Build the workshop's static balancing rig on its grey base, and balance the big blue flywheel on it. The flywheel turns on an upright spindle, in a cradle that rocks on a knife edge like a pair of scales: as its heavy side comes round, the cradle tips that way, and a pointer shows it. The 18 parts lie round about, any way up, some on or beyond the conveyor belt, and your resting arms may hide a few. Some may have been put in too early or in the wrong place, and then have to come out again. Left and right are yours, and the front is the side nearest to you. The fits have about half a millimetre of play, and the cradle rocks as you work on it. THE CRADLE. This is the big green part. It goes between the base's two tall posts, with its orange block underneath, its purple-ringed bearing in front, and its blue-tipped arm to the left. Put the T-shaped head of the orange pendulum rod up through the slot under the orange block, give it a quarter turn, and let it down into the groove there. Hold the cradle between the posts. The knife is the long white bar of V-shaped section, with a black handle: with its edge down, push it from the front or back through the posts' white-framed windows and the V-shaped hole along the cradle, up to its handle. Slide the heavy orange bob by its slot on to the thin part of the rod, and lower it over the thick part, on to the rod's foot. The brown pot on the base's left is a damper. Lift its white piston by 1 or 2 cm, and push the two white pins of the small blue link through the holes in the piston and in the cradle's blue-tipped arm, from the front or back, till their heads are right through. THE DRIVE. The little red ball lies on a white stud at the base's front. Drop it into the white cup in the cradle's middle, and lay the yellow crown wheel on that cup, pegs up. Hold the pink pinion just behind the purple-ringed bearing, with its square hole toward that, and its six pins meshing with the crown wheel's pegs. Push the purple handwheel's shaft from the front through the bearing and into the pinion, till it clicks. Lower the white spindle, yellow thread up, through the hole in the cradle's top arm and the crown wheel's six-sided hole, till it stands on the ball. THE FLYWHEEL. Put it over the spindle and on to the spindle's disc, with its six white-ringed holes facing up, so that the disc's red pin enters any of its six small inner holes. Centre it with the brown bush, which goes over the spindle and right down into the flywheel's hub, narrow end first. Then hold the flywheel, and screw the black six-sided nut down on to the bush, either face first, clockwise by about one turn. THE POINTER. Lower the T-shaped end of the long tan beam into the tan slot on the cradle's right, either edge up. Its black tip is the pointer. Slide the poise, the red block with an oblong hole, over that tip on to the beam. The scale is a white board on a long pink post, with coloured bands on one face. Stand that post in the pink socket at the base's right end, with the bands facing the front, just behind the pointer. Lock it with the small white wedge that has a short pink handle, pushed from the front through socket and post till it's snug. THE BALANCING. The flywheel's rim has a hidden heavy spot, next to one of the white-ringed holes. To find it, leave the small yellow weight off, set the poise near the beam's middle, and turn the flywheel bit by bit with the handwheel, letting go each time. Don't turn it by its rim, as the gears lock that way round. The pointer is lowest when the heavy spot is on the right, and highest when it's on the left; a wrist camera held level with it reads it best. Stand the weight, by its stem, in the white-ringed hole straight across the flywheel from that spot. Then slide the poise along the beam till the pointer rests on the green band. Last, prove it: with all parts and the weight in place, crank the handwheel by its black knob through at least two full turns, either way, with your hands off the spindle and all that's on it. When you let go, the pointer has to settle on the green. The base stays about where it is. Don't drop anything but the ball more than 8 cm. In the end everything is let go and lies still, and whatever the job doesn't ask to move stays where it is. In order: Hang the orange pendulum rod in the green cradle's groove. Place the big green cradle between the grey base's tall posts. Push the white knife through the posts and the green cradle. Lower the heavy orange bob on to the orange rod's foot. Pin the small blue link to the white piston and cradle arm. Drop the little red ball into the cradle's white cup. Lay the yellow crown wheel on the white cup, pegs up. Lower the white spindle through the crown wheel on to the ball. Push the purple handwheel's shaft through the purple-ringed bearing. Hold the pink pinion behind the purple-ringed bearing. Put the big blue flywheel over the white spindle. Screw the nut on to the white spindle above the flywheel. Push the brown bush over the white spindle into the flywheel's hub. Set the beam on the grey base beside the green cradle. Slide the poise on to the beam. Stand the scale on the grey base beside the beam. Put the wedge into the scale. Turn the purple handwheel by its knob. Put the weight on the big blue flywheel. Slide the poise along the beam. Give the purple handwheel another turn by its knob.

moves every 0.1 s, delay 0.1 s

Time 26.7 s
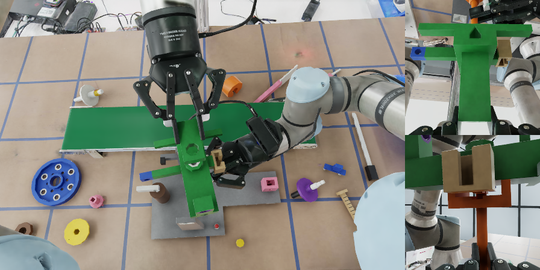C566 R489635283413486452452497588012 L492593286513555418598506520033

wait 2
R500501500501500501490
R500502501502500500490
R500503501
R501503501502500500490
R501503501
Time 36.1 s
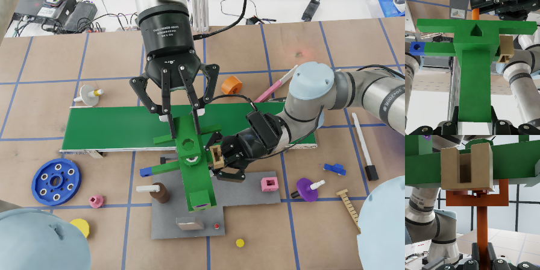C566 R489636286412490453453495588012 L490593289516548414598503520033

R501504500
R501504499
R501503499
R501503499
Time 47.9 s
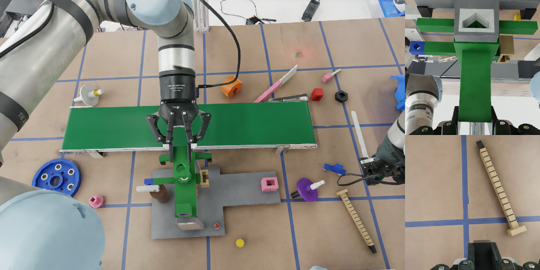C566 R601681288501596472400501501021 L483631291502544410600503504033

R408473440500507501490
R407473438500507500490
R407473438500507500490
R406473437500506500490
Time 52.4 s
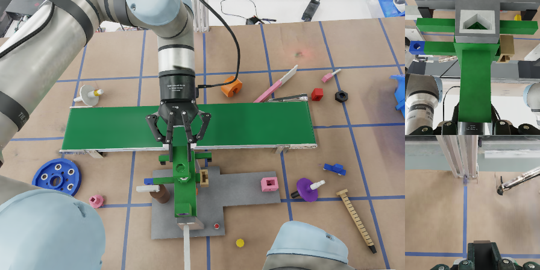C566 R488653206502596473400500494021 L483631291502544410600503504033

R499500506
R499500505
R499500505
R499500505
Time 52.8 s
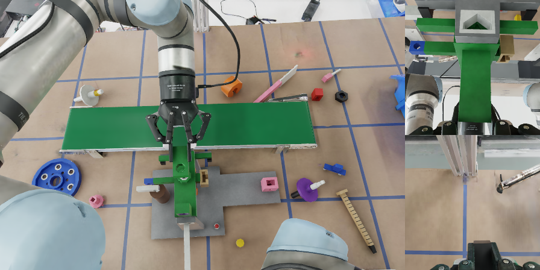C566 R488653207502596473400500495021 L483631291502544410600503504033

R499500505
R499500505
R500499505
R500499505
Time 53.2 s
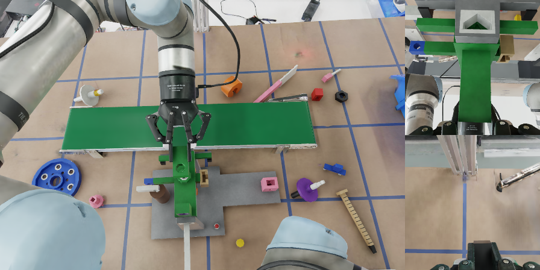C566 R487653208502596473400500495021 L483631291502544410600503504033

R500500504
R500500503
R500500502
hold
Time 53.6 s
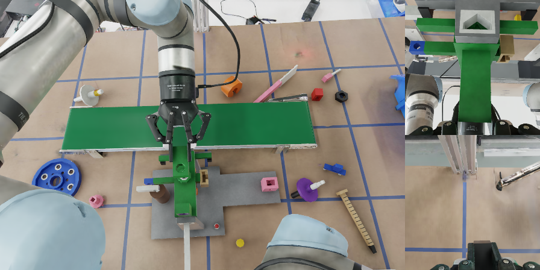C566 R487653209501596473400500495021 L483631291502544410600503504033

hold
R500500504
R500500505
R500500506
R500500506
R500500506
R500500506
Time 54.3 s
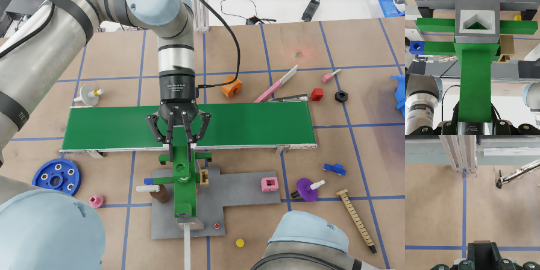C566 R487653211501596473400500495021 L483631291502544410600503504033

R500500506
R500500505
R500500505
R500500504
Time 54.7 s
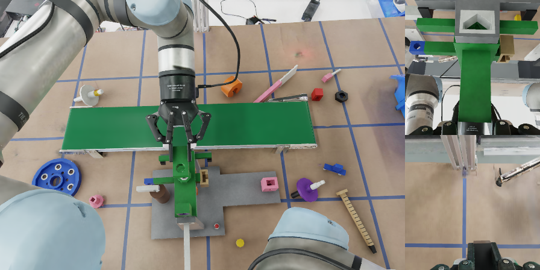C566 R487653212501596473400500495021 L483631291502544410600503504033

R500500503
R500500503
R500500503
R499500504
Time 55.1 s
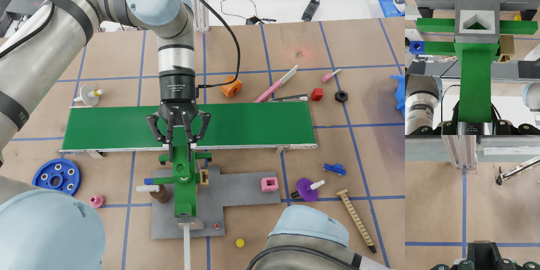C566 R487653213501596473400500495021 L483631291502544410600503504033

R499500504
R499500504
R500500503
R500500503
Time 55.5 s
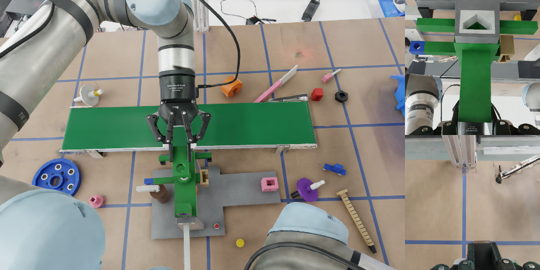C566 R487653214501596473400500495021 L483631291502544410600503504033

R500500502
hold
hold
hold
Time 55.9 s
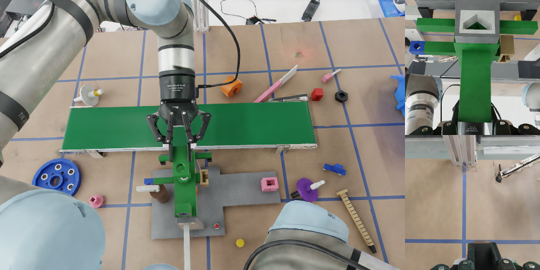C566 R487653215501596473400500495021 L483631291502544410600503504033

hold
R500500506
R499500511
R499500520
R499499527
R499499532
R498499535
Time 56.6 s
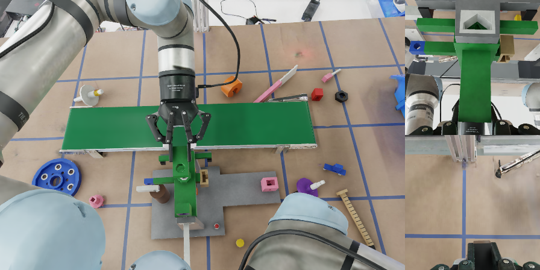C566 R487653221501596473400500495021 L483631291502544410600503504033

R498500537
R498500537
R498500538
R499500538
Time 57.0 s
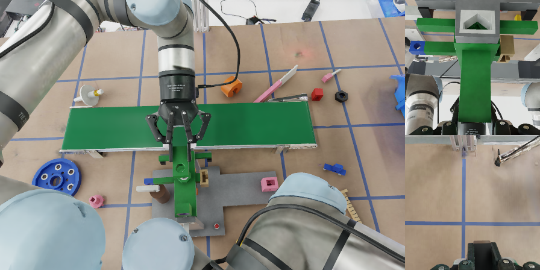C566 R486653230501596473400500495021 L483631291502544410600503504033

R499500538
R499500538
R499500538
R498500538
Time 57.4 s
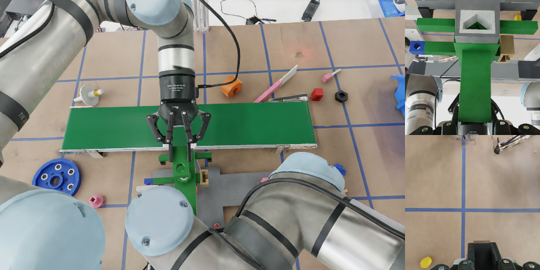C566 R486653238501596473400500495021 L483631291502544410600503504033

R499500533
R499500529
R499500520
R499500513
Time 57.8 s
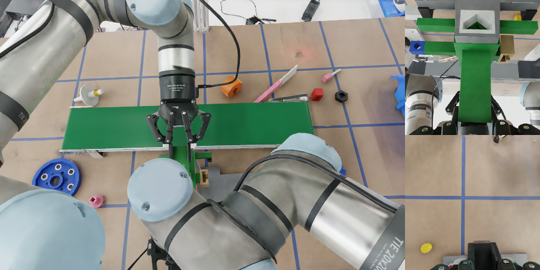C566 R485653246501596473400500495021 L483631291502544410600503504033

R500500507
R500500503
hold
hold
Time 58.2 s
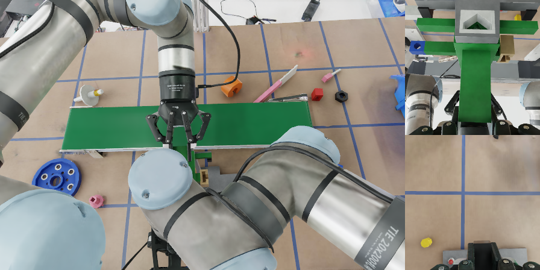C566 R485653247501596473400500495021 L483631291502544410600503504033

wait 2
R500500501
R500500504
R500500506
R500500508
R500500509
R500500509
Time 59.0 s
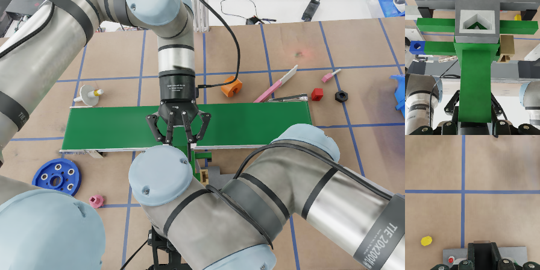C566 R485652249501596473400500495021 L483631291502544410600503504033

R500500508
R500500507499499500490
R500500507
R500500506
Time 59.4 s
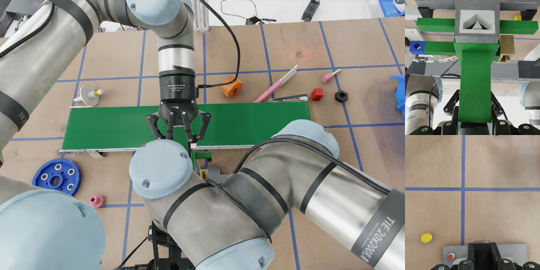C566 R485652251502596473400500495021 L483631291502544410600503504033

R500500506
R500500505
R499500505
R499500504
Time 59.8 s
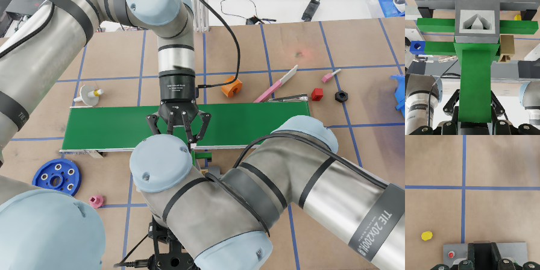C566 R485652252502596473400500494021 L483631291502544410600503504033

R499500504
R500500504
R500500504
R500500505
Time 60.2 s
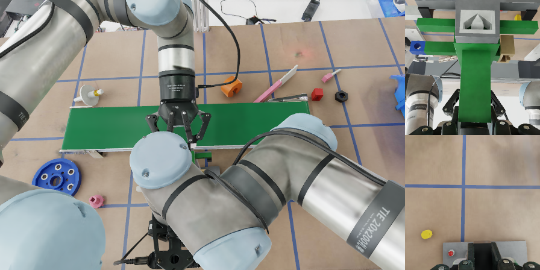C566 R485652253502596472400500494021 L483631291502544410600503504033

R500500505
R500500505
R500500505
R500500504
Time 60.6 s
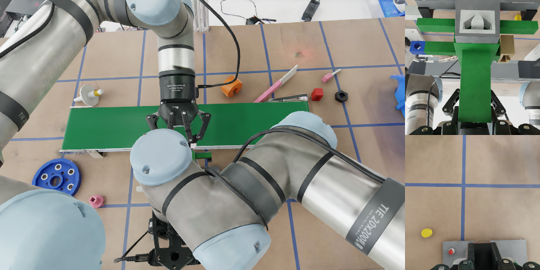C566 R485652253502596472400500494021 L483631291502544410600503504033

R500500504
R500500503
R500500503
R500500502
R500500502
R500500502
R500500502
R500500502
R500500502
R500500502
R500500502
R500500502
R500500502
R500500502501500500521 L500500500501499500531
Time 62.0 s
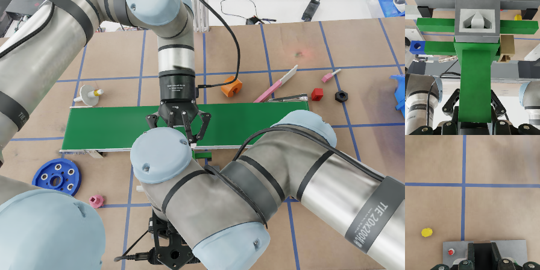C566 R485652254502596472400500494021 L483631291502544410600503504033

R500500502501500500521 L500500500501499500531
R500500502501500500521 L500500500501499500531
R500500502501500500521 L500500500501500500531
R499499501500500500518 L501501501500500500524
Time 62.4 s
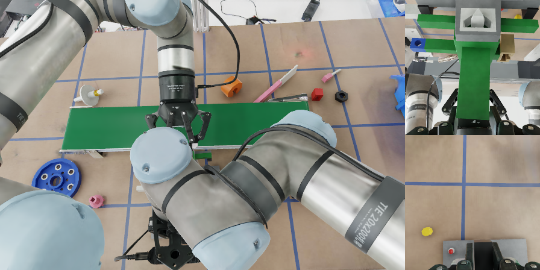C566 R485652254502596473400500494041 L483631291503544410600504505059

R499499501 L501501501500500500510
R499499501
R500500500
hold
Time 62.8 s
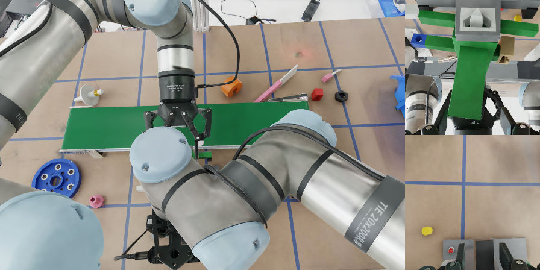C566 R485652254502596473400500494042 L483631291503545411600504505064

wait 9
L499497506
L499494512
L499486528
L498479542501500499500
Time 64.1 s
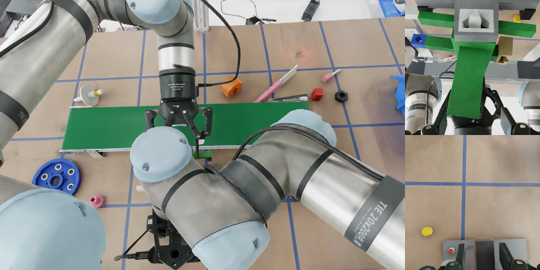C566 R485652254502596472400500494042 L483630292502544410600504504064

L495474544507501494500
L492471541512502490500
L487468531522504481500
L483466523529506474500
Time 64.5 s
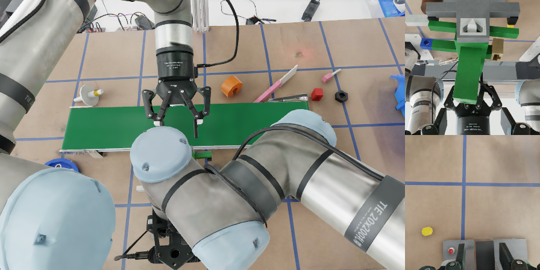C566 R485652254502596472400500494042 L482624302504550413600498504064

R500494498 L480462518537508468500
R500488495 L478459514542509464500
R501473489 L477457513545509462500
R501460484 L477456512546509460500
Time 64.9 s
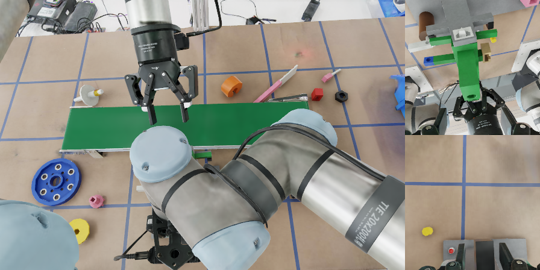C566 R485651254502596473400500494042 L478615306516571432596471492064

R508455483501499501540 L477455512547510460500
R514453484501498503540 L477455511547510459500
R523461489503496504540 L477454511548510459500
R531468495504494506540 L477453511548510459500
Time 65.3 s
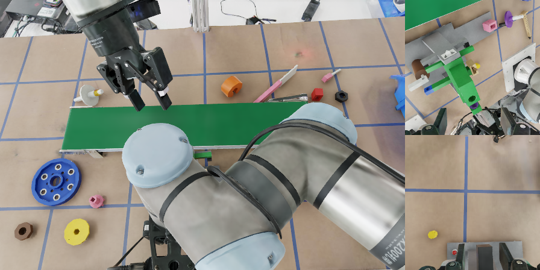C566 R488639250500597474400498492060 L472603309542583464577446466064

R535476508506492508535 L477453511548509460500
R538482519507491509520 L477453511547509460500
R536485539509488510506 L479458510543508464500
R533485556511487511506 L481462509538507468500
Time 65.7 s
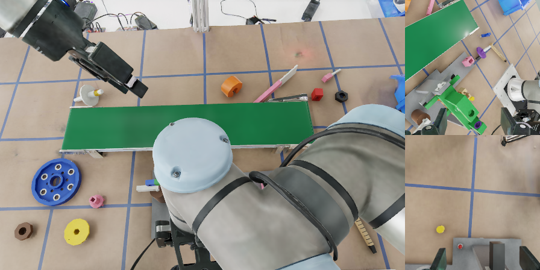C566 R496634253496597478401493486086 L467593311565575487557442442064

R529486576513485511500 L485470508530505476500
R526487590515485510500 L488477506523503482500
R523489600515485509500 L492485504514502488500
R521491606515485507500 L495492503509501493500
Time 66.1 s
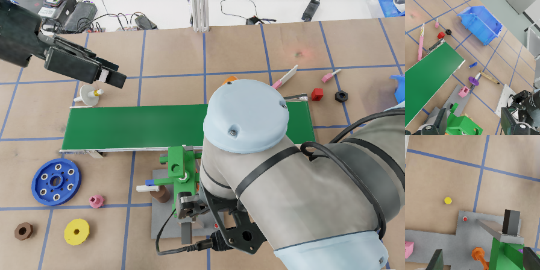C566 R503631274488599489405485471087 L463586313579562502542448426064

R520495609514486506500 L497496502504501496500
R519499611514487504500 L498498501
R520505611513488503500
R520509611513489502500
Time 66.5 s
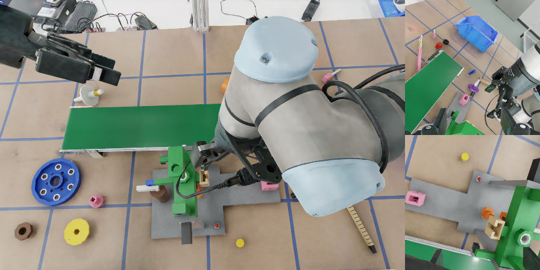C566 R507630300484599499410485459087 L463585313580560503541449424064

R521516610512490501500
R521521609512490500500
R522528607511491500500
R522534606510491499500
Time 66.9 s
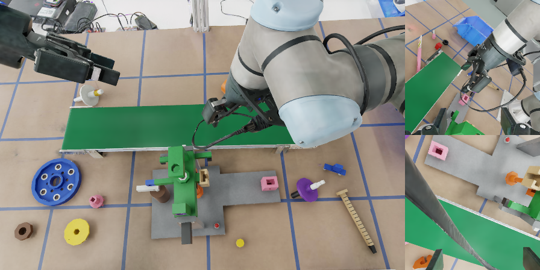C566 R511634323483598507413489452087 L463585313580560503541449424064

R522542602510492499500
R521549599509492498500
R520558594508493498500
R518565589508494498500
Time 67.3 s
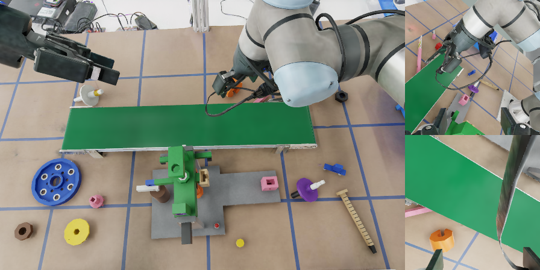C566 R515644348484598513417494445087 L463585313580560503541449424064

R515573581507494498500
R513578573506495498500
R509575559505496499500
R506571548504497499500
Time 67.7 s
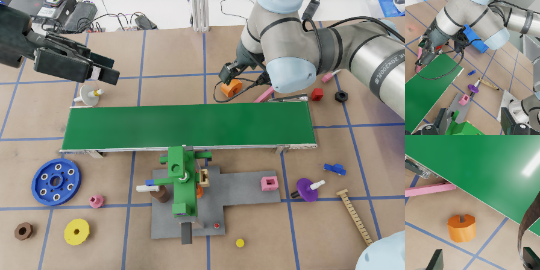C566 R519663369484597519419498441087 L463585313580560503541449424064

R504557534503498499500
R502544523
R501529514
R501517508
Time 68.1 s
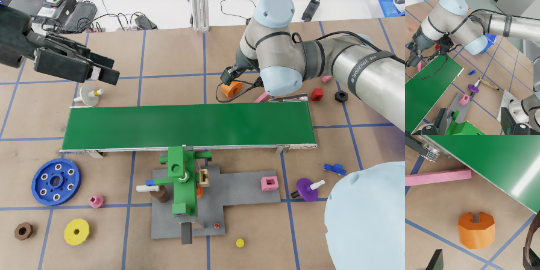C566 R519675375485597521420500440087 L463585313580560503541449424064

R500510504
R500505502
R500503501
R500502501
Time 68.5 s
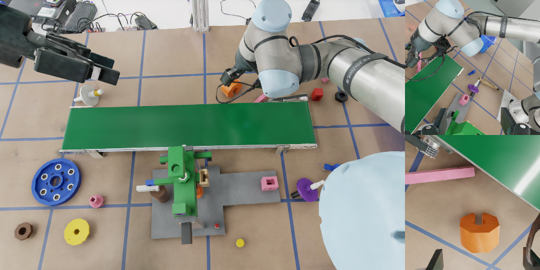C566 R519676376485597521420500440087 L463585313580560503541449424064

hold
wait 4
R499506501
R498512502
R496526505
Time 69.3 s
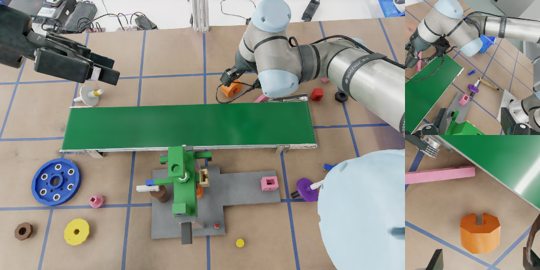C566 R519677376485597521420500440087 L463585313580560503541449424064

R494539508
R492544509
R491546509
R492543509
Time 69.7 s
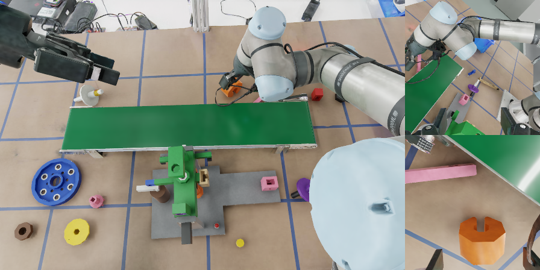C566 R518687379485597521420500440087 L463585313580560503541449424064

R492539508
R493533506
R494528505
R496519503
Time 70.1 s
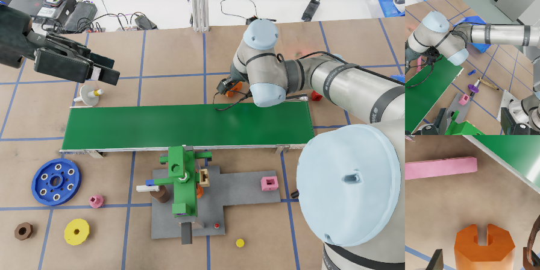C566 R516695380485597521420500440087 L463585313580560503541449424064

R497512502
R498507501500500500460
R498503501500500500460
R498502500500500500460
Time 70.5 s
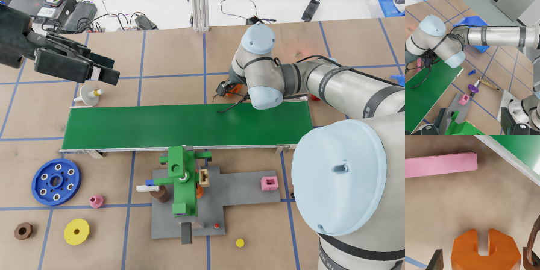C566 R516698381485597521420500440087 L463585313580560503541449424064

hold
R499500500500500500460
R499500500500500500460
R500500500500500501460
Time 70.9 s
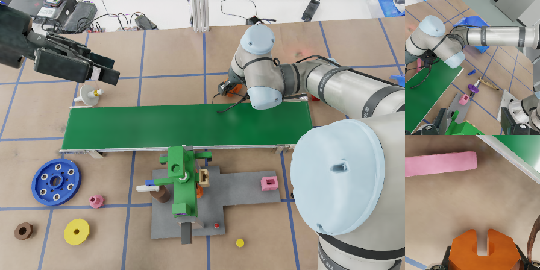C566 R516698381485597521420500440066 L463585313580560503541449424064

R500500499500500501460
hold
hold
hold
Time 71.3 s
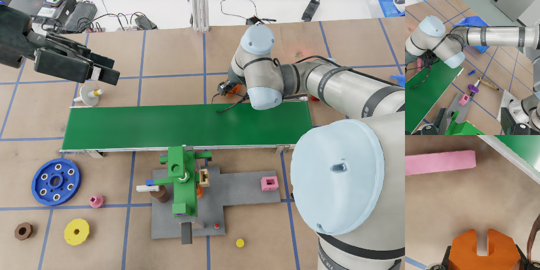C566 R515698381484596521420500440066 L463585313580560503541449424064

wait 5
R501494499
R501488499
R498478500498501501490
R494467503498503502490
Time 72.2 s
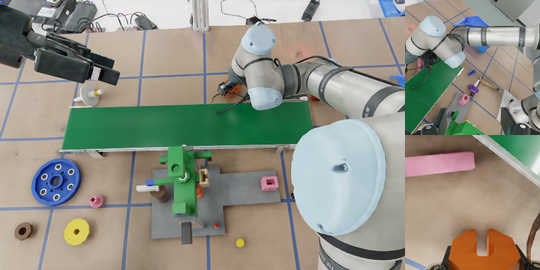C566 R515698380484597520420499440066 L463585313580560503541449424064

R486463505495509506490
R479462505491514510490
R476463497485521515490
R475463490481527518490
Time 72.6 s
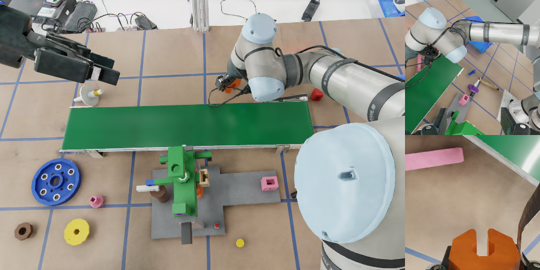C566 R511689380478597514415488449066 L463585313580560503541449424064

R481462477475533520490
R489461467472537522490
R496462454468540522490
R502464445466541522490
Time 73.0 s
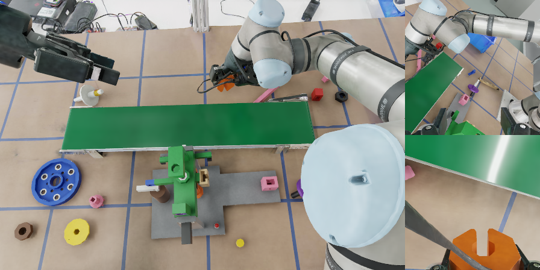C566 R507681373464593501408465481066 L463585313580560503541449424064

R506468436464542522490
R509471430463542521490
R509476425462542521490
R509480421462541520490
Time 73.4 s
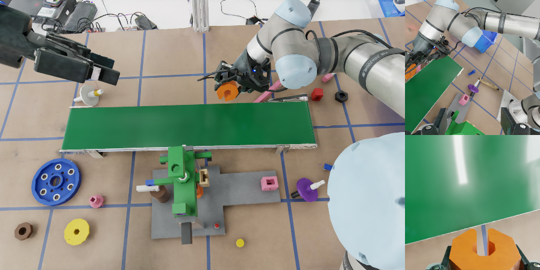C566 R509675356446583489417450526066 L463585313580560503541449424064

R506486416461541520490
R503490413460541520490
R499496408459540520490
R495500405459539520490
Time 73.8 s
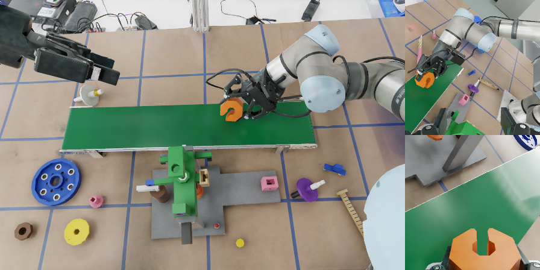C566 R510673338431571485438453562066 L463585313580560503541449424064

R489505402459537520490
R485508400459536519490
R481510401462532518490
R479510404464529517490
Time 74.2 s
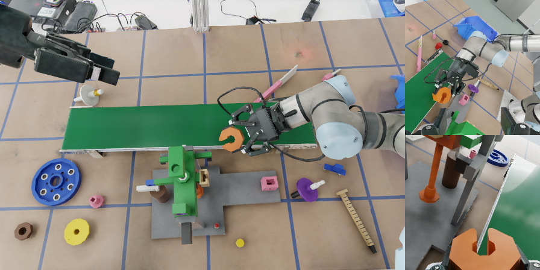C566 R508675314416553487469472591066 L463585313580560503541449424064

R478509416470523514490
R478507427474519512490
R474505446482513509490
R471504461487509506490
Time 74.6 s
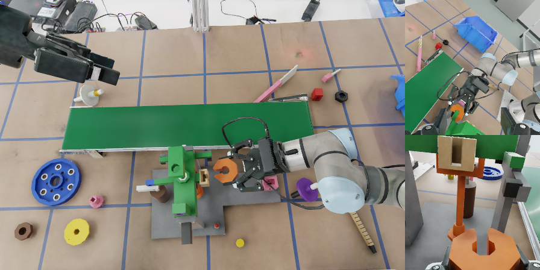C566 R502678293409540493490495599066 L463585313580560503541449424064

R471503475493505504490
R473503485496503502490
R480501492
R487500496
